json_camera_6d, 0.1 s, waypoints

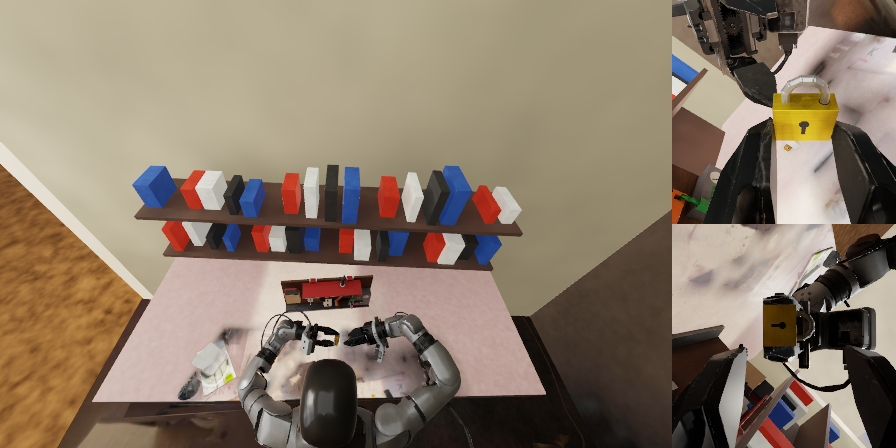R 43 377 837, -90 35 27, -29 0 -96, 54. L -2 390 866, 99 15 -2, -15 99 5, 30. Camera 1021, 3 -70 -72
{"right": {"position": [0.043, 0.377, 0.837], "rotation": [0.338, 0.936, -0.100, -0.286, 0.001, -0.958], "gripper": 0.054}, "left": {"position": [-0.002, 0.390, 0.866], "rotation": [-0.027, 0.047, -0.999, -0.153, 0.987, 0.051], "gripper": 0.030}}

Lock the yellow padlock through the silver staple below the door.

{"right": {"position": [0.049, 0.375, 0.837], "rotation": [0.341, 0.933, -0.113, -0.304, -0.004, -0.953], "gripper": 0.055}, "left": {"position": [-0.002, 0.391, 0.867], "rotation": [-0.019, 0.046, -0.999, -0.153, 0.987, 0.049], "gripper": 0.018}}
